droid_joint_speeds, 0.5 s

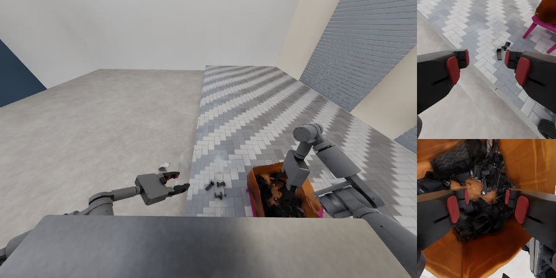R joints 145 -72 54 67 49 -120 -45, 431 -467 258, -25 1 -97, -92 30 24, 106. L joints -73 -53 134 -120 -7 34 -10, 526 184 224, 50 -56 -66, -74 -67 1, 106. Torso joints 85. Base. Camera 135 -3 1022, 72 0 -70, 1 -100 1

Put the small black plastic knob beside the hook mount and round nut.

[-0.46, 0.06, 0.28, 0.82, -0.27, -0.01, 0.95, 0.00, 0.00, 0.00, 0.00, 0.00, 0.00, 0.00, 0.00, 0.00, 0.000, 0.000, 0.000, 0.005]
